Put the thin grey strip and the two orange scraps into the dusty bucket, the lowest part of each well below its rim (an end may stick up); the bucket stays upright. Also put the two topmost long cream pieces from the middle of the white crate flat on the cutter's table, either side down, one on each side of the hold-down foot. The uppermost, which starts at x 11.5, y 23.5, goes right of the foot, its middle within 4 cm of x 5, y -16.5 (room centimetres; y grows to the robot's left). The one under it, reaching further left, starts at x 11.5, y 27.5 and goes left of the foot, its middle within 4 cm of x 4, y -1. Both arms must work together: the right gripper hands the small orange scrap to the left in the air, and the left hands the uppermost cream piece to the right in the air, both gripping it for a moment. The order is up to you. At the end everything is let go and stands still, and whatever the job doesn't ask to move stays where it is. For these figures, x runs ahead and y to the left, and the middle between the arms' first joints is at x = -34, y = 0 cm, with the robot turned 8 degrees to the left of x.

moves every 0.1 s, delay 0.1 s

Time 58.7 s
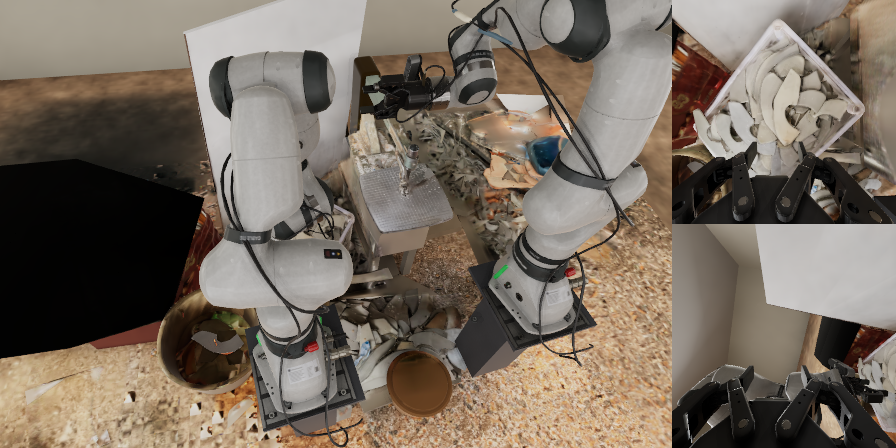C553 R518673480401500483496598520078e612581420 L475776449496599515597500524070e477611410

L498509508
L498507506
L500506505
L500506504
L501504503
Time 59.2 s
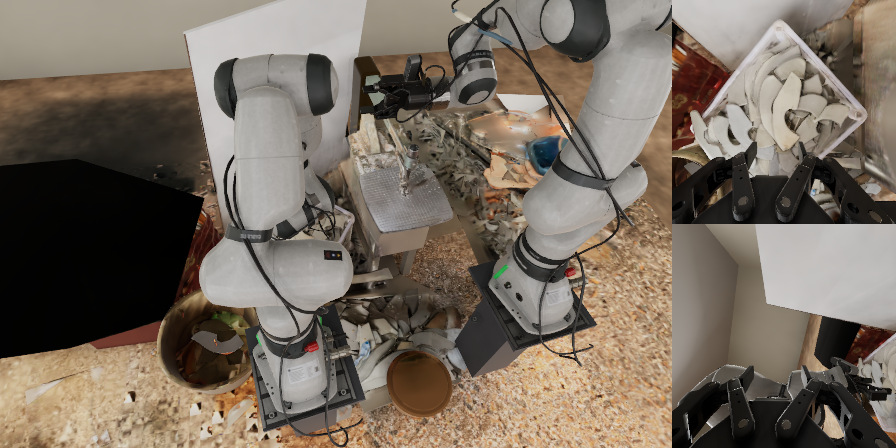C553 R518673480401500483496598520078e612581420 L475778451496599514597500526070e478613411

L500503501
hold
hold
hold
hold
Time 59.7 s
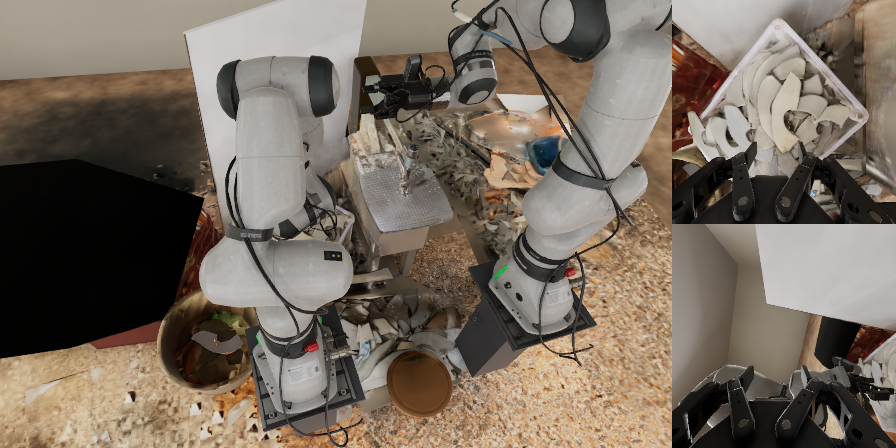C553 R518673480401500483496598520078e612581420 L475779452496599514597500526070e478614412

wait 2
L499502503501500499500
L497506507501500498500
L494516516502501496484
L493525523502501494484
L493532526502501492479
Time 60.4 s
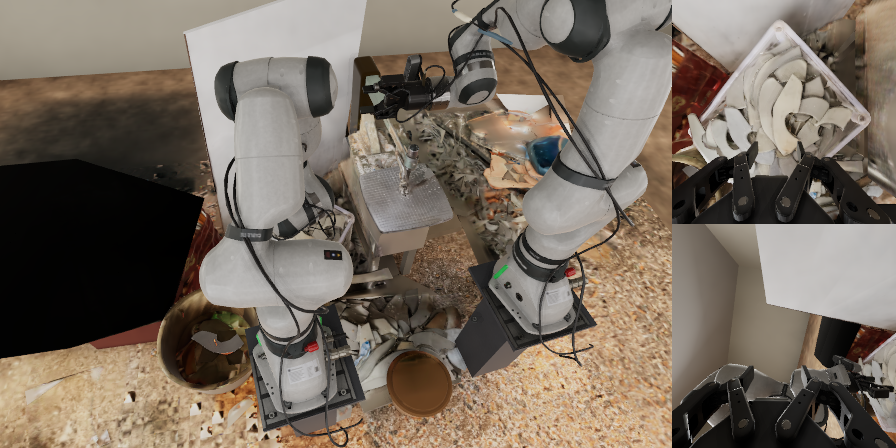C553 R518673480401500483496598520078e612581420 L474780454497599515597499526062e476616412

L494536527502501492488
L497533520502501494492
L502529514502501496500
L506521508502501497500
L508515506502501498500
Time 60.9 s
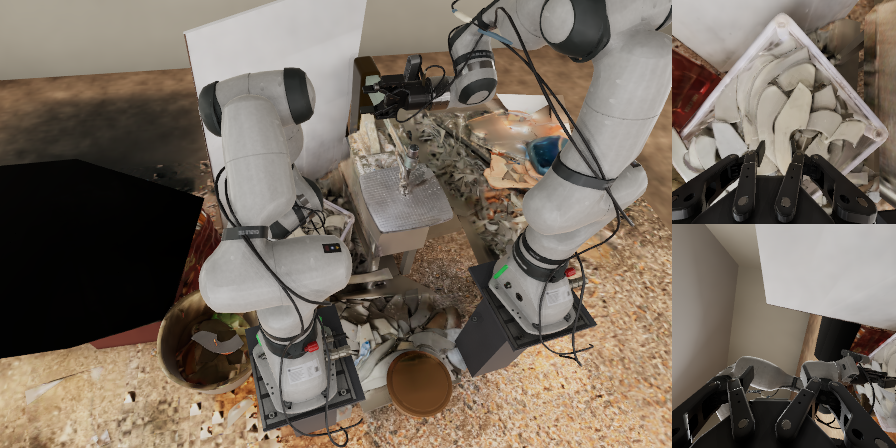C553 R518673480401500483496598520078e612581420 L470791459502599515597494525045e467626416

L506510506
L504507506
L503505506
L502504505
L502503505
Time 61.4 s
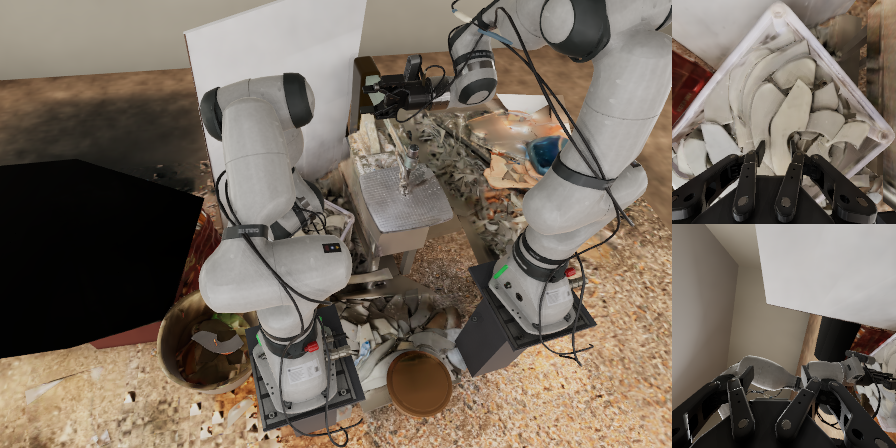C553 R518673480401500483496598520078e612581420 L471794460503599515596493525045e467629417

L502503504
L502502504
L502502504
L502501504502501499494
L502501504502501499494
L501500503502500499490
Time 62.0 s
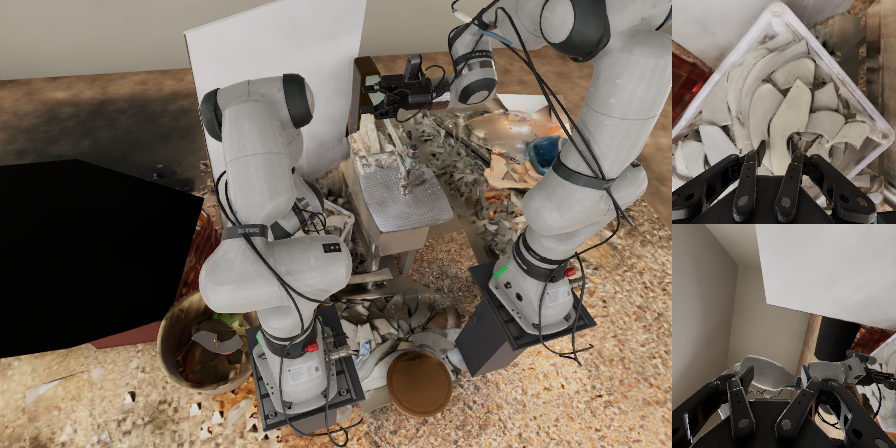C553 R518673480401500483496598520078e612581420 L472794460504599515597493524041e466630417

L501500502502499499494
L501500500501499500490
L501500499500499500494
L502499499500499500468
L502499499500500500469
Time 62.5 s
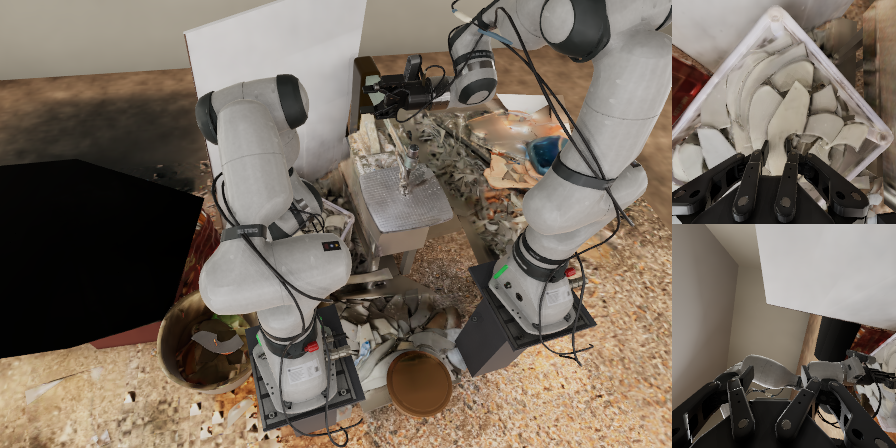C553 R518673480401500483496598520078e612581420 L471795461505598517597491524032e464631417

L502499499500500500469
L501499498
L501499498
L501499498
L500499498
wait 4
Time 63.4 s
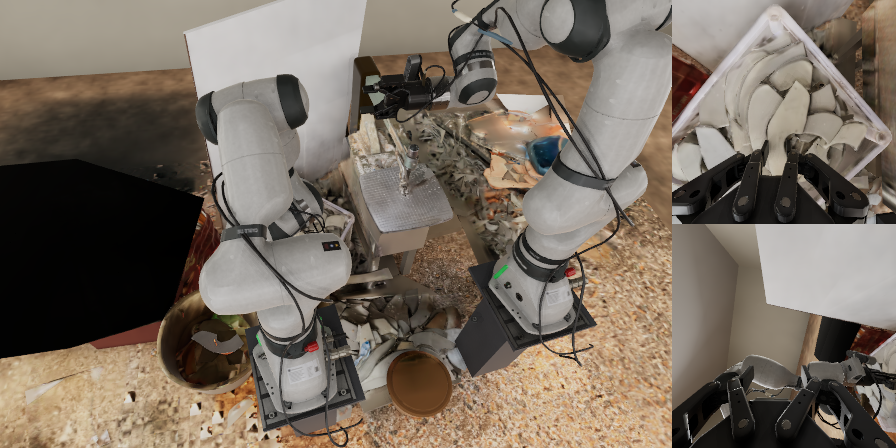C553 R518673480401500483496598520078e612581420 L472795461505598517597491524032e464630417

hold
L499495499
L499492499
L499482498
L499473498500500498490
L502449504501501489490
L506428508502502480490
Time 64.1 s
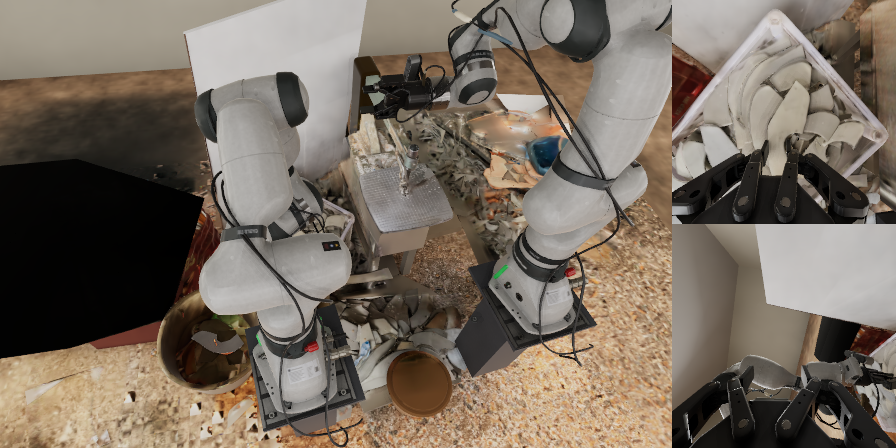C553 R518673480401500483496598520078e612581420 L472792461505598518597491524032e462627414

L505412511502504472490
L500403510502505469490
L499401508503507469490
L503404506504507470490
L511407505505507470490
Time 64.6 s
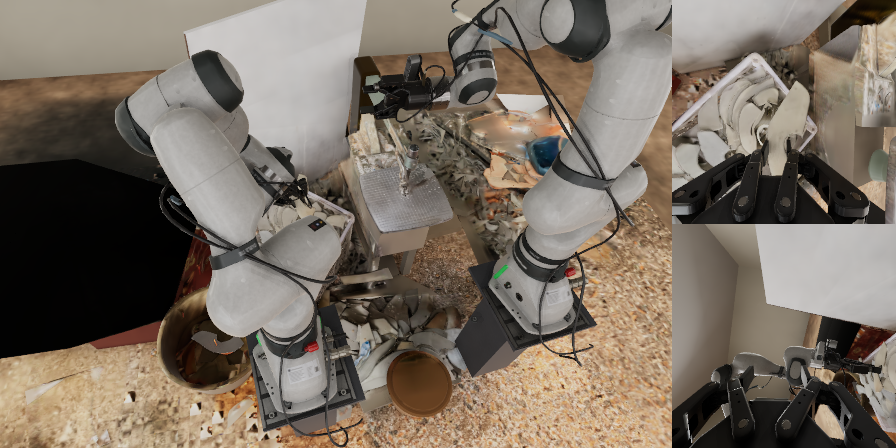C553 R518673480401500483496598520078e612581420 L475762468539590521587457522032e438610394

L516409506505507470490
L519409506505507470490
L519408507506506469490
L520406509507505469490
L519404510507504468490
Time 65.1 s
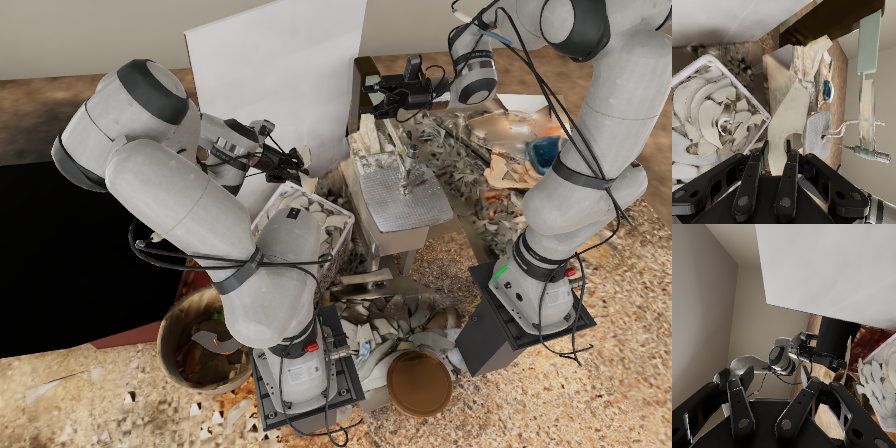C553 R518673480401500483496598520078e612581420 L482730468571568520566426514032e425603371

L520403510508503467490
L521401510508502466490
L522403512509502466490
L523405513510501466490
L529418515510501469490
